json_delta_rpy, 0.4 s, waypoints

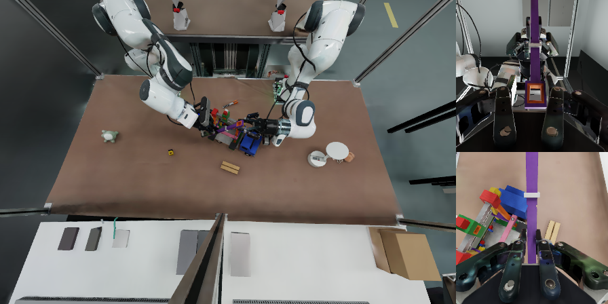R 547 -43 391, 2 61 -79, 100 -2 2, 14. L 543 78 452, -1 -100 10, 100 -1 0, 38. Camera 877 25 1053, -31 0 -95, -2 100 0

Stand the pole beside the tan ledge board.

{"right": {"position": {"x": 5.8, "y": 1.4, "z": 4.6}, "rotation": {"roll": 2.1, "pitch": 0.5, "yaw": 1.5}, "grip": 0.00}, "left": {"position": {"x": 8.6, "y": -6.1, "z": -8.5}, "rotation": {"roll": 0.2, "pitch": -0.6, "yaw": 0.5}, "grip": 0.45}}
